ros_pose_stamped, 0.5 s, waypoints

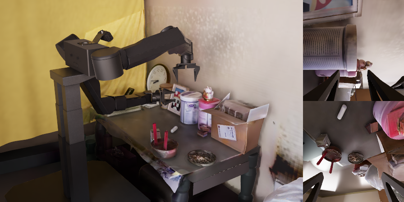R 569 -60 328, -16 -27 -95, 87 -49 -1, 99. L 619 108 170, 87 -50 0, 0 0 100, 48. Camera -668 -1435 870, 55 76 -34, 81 -59 0
right_pose: {position: {x: 0.5688, y: -0.0604, z: 0.3279}, orientation: {x: 0.852, y: 0.499, z: -0.140, w: 0.078}}
right_gripper: {position: 0.0994}
left_pose: {position: {x: 0.6185, y: 0.1075, z: 0.1702}, orientation: {x: 0.613, y: 0.351, z: 0.355, w: 0.612}}
left_gripper: {position: 0.0482}

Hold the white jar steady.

right_pose: {position: {x: 0.5724, y: -0.0615, z: 0.3338}, orientation: {x: 0.854, y: 0.496, z: -0.137, w: 0.079}}
right_gripper: {position: 0.1000}
left_pose: {position: {x: 0.6195, y: 0.1092, z: 0.1707}, orientation: {x: 0.614, y: 0.350, z: 0.356, w: 0.611}}
left_gripper: {position: 0.0478}
